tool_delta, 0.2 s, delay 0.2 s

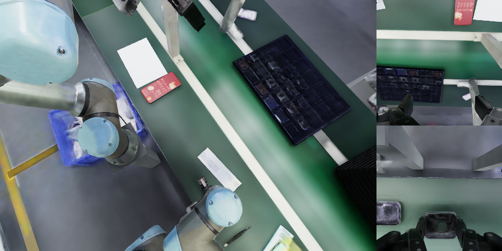R 78 725 -68, 0 100 0, -54 0 84, 47. L 4 339 364, 42 87 24, -54 3 84, 88. Camera 765, 0 96 27, 100 0 0

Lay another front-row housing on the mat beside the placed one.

R509498505500500500460
